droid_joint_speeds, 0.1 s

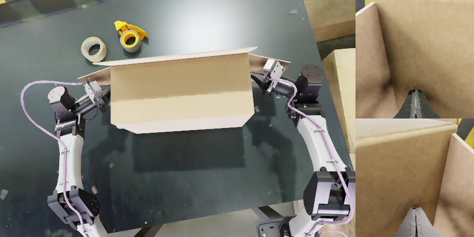R joints -11 119 85 12 -59 -18, 553 -271 220, 64 75 -19, 76 -65 -1, 0. L joints 4 142 123 -8 66 25, 615 196 210, 42 -89 -19, -91 -43 1, 0. Camera 295 -74 1042, 19 8 -98, -18 -98 -12

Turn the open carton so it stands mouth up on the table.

[0.00, -0.16, -0.23, 0.36, -0.04, 0.12, 1.00, 0.02, -0.55, -0.86, 0.64, 0.07, -0.18, 1.00]
